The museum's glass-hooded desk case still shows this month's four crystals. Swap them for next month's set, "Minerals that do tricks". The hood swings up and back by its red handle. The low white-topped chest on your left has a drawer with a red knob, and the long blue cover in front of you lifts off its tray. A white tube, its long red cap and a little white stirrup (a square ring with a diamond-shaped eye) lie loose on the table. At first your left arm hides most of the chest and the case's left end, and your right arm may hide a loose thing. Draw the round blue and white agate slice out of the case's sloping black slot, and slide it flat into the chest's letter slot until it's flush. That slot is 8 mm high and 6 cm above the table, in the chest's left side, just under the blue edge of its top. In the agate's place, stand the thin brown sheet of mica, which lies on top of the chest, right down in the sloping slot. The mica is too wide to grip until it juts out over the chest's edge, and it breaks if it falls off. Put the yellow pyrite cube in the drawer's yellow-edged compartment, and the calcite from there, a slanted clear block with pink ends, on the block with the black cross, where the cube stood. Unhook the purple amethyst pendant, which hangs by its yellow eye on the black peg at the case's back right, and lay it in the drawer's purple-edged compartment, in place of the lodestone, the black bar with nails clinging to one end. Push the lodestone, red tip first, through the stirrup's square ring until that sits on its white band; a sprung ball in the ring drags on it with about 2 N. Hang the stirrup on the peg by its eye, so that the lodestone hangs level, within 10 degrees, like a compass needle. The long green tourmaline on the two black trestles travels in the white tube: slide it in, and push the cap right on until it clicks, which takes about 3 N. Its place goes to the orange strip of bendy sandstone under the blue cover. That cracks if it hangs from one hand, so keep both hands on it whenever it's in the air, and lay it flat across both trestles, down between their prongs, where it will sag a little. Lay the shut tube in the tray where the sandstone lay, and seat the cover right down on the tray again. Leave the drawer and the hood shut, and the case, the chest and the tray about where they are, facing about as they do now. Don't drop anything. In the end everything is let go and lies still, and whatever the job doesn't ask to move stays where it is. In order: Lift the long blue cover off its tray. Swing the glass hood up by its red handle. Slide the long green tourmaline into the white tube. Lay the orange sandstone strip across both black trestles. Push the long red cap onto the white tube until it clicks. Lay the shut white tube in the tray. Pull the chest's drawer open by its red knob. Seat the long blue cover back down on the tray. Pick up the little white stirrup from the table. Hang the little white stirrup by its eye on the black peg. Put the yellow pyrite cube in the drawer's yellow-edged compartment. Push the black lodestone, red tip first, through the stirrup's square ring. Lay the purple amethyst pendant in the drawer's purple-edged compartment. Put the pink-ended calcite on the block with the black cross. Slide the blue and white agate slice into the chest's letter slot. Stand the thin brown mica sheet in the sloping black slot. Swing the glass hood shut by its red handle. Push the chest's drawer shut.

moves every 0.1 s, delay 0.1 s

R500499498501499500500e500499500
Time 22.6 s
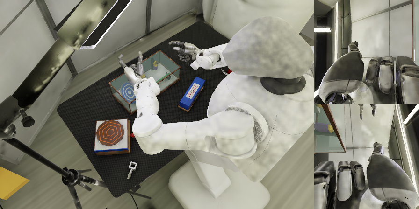C559 R520720477402489485519449416095e643685449 L469705449514479597411540522096e493679328

R500497494503496499500e502497502
R500494488507493498500e504493503
R501493483510490497500e505490504
R502493478512487496500e507488505
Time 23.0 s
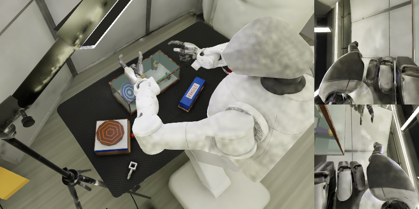C559 R520718471404493474527457414095e644682450 L469705449514479597411540522096e493679328

R505495474515485495500e508486506
R509498471517483493500e510483506
R514502469518482491500e512482506
R518506470518482491500e513482505
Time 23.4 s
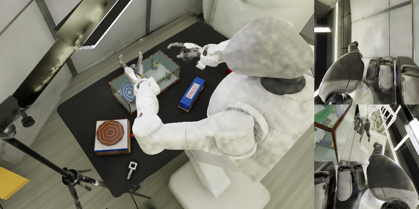C559 R523717460412509453543473414095e647677452 L469705449514479597411540522096e493679328

R523510471519481490500e514481504
R527514474520482489500e515481503
R531517478519483488500e516482501
R533519481519484488500e516483500
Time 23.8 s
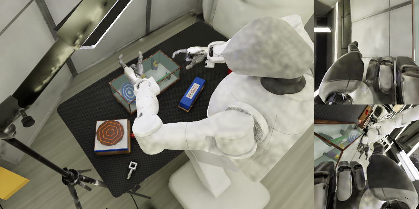C559 R533722447432538437564488424095e653669453 L469705449514479597411540522096e493679328

R534521485519485488500e515484499
R534520489517487489500e515485499
R533518493516489490500e514487498
R530516496515490491500e513489497
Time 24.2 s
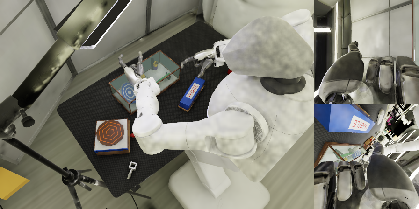C559 R550732440457568440579496439095e660662453 L469705449514479597411540522096e493679328

R526513499512492492500e511492497
R521511500510495494500e509494497
R515508501507496496500e507496498
R509504501504498497500e503498499
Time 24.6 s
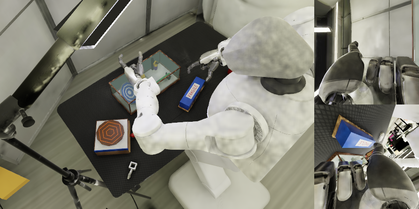C559 R558736440469579448584497446095e664659452 L469705449514479597411540522096e493679328

R503502500e501499500
hold
hold
hold
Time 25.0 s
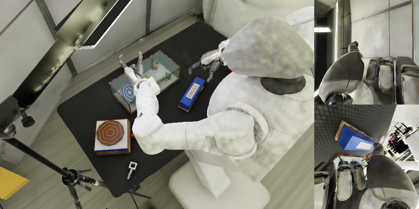C559 R559737440471581449585497447095e665658452 L469705449514479597411540522096e493679328

hold
R501504500500500500481
R500508500500500500481
R500509500500500500495
R500509499
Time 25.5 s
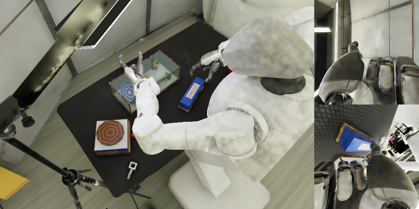C559 R560739440471581449584497446076e664659452 L469705449514479597411540522096e493679328

R500509499
R500509499
R500508499
R499508499
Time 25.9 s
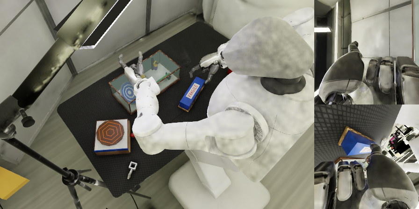C559 R560743440471581450584497446076e662661453 L469705449514479597411540522096e493679328

R499507500
R500506500
R500503499
R500503499
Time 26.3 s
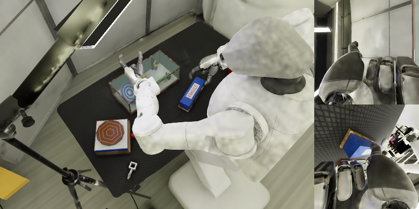C559 R560746440471581449584497446076e661662453 L469705449514479597411540522096e493679328

R500505500
R500505499
R500504499
R500503500
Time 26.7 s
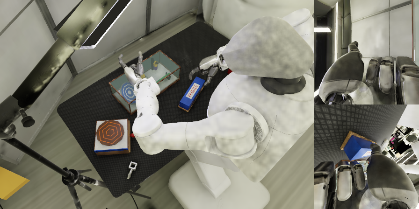C559 R560748440471581450584497446076e660662453 L469705449514479597411540522096e493679328

R500503500
R500503499
R500504499
R500504500
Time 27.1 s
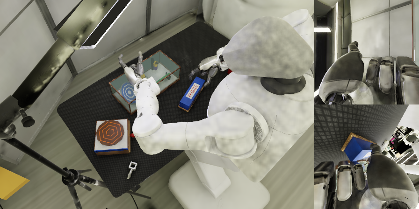C559 R560749440471581450584497446076e659663453 L469705449514479597411540522096e493679328

R500503500
R499503499
R499503499
R500503500
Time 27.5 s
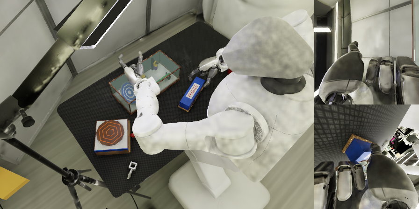C559 R560751440471581449584497446076e658664453 L469705449514479597411540522096e493679328

R500503500
R500502499
hold
hold
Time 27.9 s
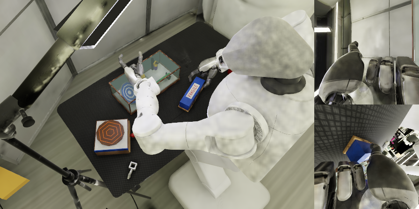C559 R560752440471581450584497446076e658664453 L469705449514479597411540522096e493679328

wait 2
R500500500499500500460
R500500500499500500460
R500500500500500500460
R500500500500500500460
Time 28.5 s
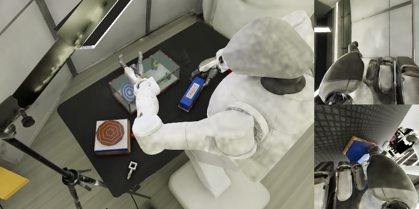C559 R560752440471581449584497447054e658664453 L469705449514479597411540522096e493679328

R500500501500500500460
R500484501
R500468500
R513463503
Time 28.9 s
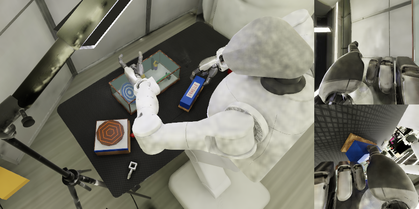C559 R560747439471581449585497447054e661662452 L469705449514479597411540522096e493679328

R527464506
R534464508
R535464508
R535464508
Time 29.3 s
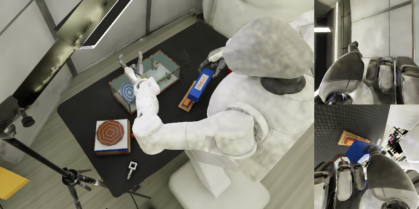C559 R571731441471581449585496447054e676657446 L469705449514479597411540522096e493679328

R535464508
R520480505
R505495502
hold
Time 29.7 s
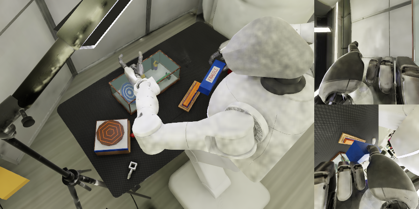C559 R582721444471581449584497446054e690656436 L469705449514479597411540522096e493679328

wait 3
R500502503500501500490e499500501
R498506513499503499490e495500505
R496512526499506499490e489500510
R495518536499508499490e485501514
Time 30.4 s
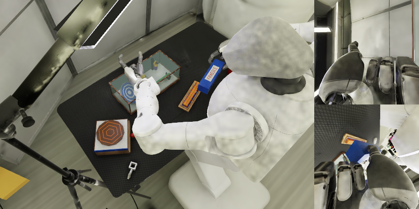C559 R581723448470581450583496444054e688656438 L469705449514479597411540522096e493679328

R493521543499510498490e480502516
R491524549499511499490e476505518
R489526553500512499490e473508518
R488528552500513500490e471511517
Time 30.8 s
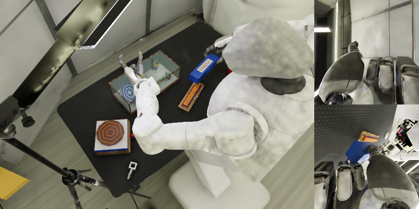C559 R578732468464581454572493431054e679657445 L469705449514479597411540522096e493679328

R487528550500514501490e470514515
R488526547501513501490e471516512
R489525542502512501490e473517509
R490523535501511501490e476517506
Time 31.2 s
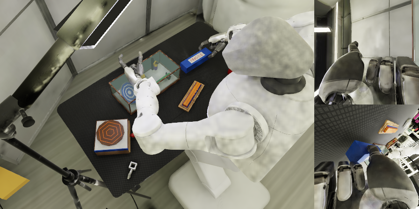C559 R574743491454581463557495418054e667663450 L469705449514479597411540522096e493679328

R492519527501509501490e480515504
R495514520501507501490e485511502
R497508511500504501490e491507501
R498503504e497503500
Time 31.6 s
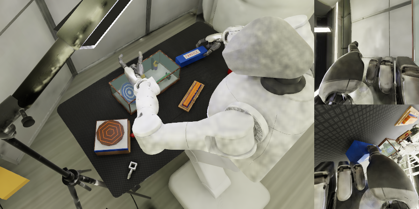C559 R571751502449581470546497411054e659669452 L469705449514479597411540522096e493679328

hold
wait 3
R500501500
R500503500
R500504500
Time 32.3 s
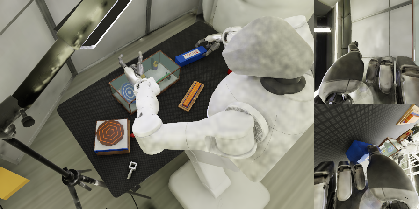C559 R571751502449581471546497411054e658670452 L469705449514479597411540522096e493679328

R500503500
R500503500
R500503500
R500504500
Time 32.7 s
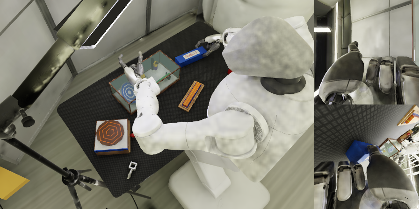C559 R571753502449581471546497411054e657670452 L469705449514479597411540522096e493679328

R500504500
R500503500
hold
hold
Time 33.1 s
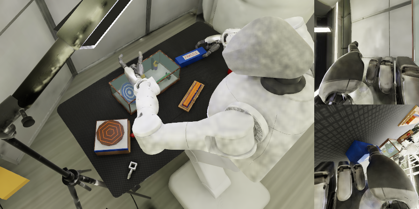C559 R571754502448580470546497411054e657671452 L469705449514479597411540522096e493679328

hold
hold
R500500500500500501524 L500500500500500500460
R500500500500500501524 L500500500500500500460
R500500500500500500521 L500500500500500500462
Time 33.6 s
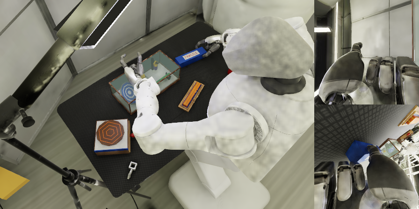C559 R571754502448580471546497411062e657671452 L469705449514479597411540522062e493679328

L500500500500500500480
L500500500500500500494
hold
hold
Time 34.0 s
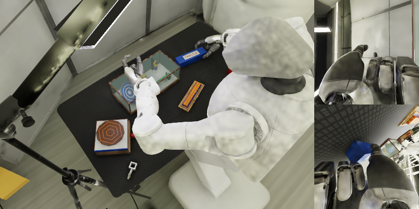C559 R571754502448580471546497411074e658670452 L469705449514479597411540522031e493678328

hold
R500483499 L500487500
R500465500 L500475500
R501477503 L498483500
R501495502 L499496500e501503497
Le502505498
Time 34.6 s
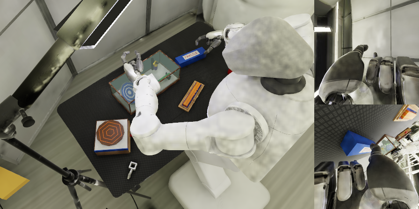C559 R570745502448580471546498411074e661667452 L469699449514479597411540522031e492676326

hold
hold
hold
hold
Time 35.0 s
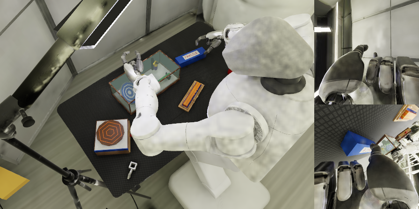C559 R570745502448580471546497411074e661667452 L469699449514479597411540522031e492677326

L501500499e500500499
L503501499499501502500e500500498
L504502498497503504500e499499496
L507503497496504506500e498498494
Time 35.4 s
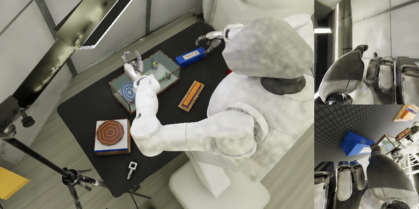C559 R570745502448580471546497411074e661667452 L470699449517482597410538523031e492677325

L510504496496504508500e498498493
L512505495495505509500e498498492
L513507494493506510500e498497490
L514509492492507512500e497496488
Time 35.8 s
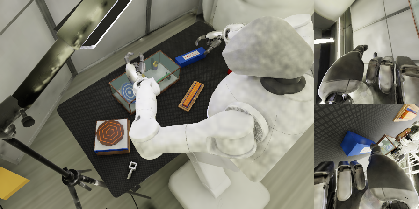C559 R570745502448580471546497411074e661667452 L475702447526492596408527528031e491676321

L514510490492507514500e497496487
L514512488491507515500e498495486
L514514486491507515500e498495486
L513514485491506516500e498495485
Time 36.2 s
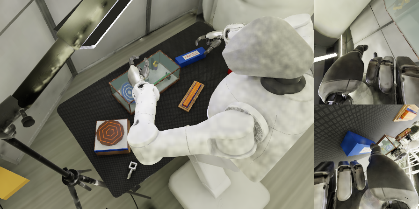C559 R571745502448580471546497411074e661667452 L481706443536510593407512534031e490674317

L513515483490506517500e498494485
L511516482490506518500e498494484
L509515481491505519500e499494484
L508515480492504519500e499494484
